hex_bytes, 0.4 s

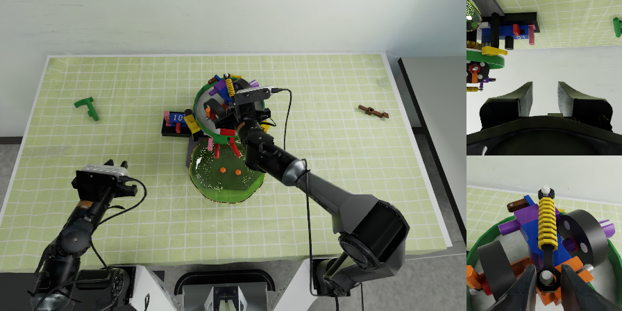R 28 637 433, -19 51 84, 97 -2 24, 18. L -268 650 258, 12 42 90, -99 0 13, 28. Camera 868, 3 91 41, 100 -3 0

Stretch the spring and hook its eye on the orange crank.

7EE80F7FA800800800FFF800800800800800800B7E
